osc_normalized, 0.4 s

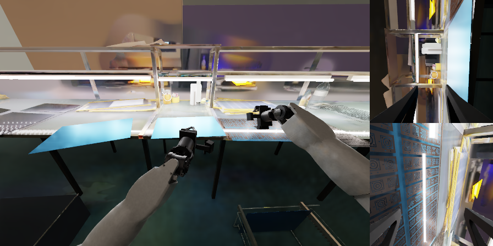R 819 -374 75, 84 7 -54, 54 1 84, 89. L 621 28 97, 96 -28 -1, -1 1 -100, 40. Base. Camera 147 60 382, 89 0 -45, 1 -100 0

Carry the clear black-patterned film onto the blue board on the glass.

[0.085, -0.205, -0.098, -0.032, 0.047, -0.124, -1.00, -0.018, -0.065, 0.005, 0.003, -0.003, -0.092, 0.09, 0.000, 0.000, 0.000]
